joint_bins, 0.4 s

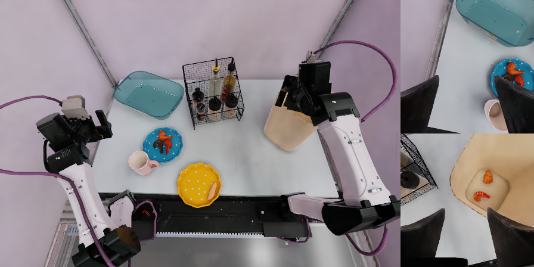R joints 9 73 87 -54 19 17, 327 -292 317, 78 -19 -60, -27 -96 -5, 66. L joints 33 49 56 -37 21 11, 255 408 274, 89 14 -43, 16 -99 0, 85. Camera -124 8 849, 51 3 -86, 1 -100 -3

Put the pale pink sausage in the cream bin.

163 123 122 108 145 161 137 128 128 128 128 128 128 255
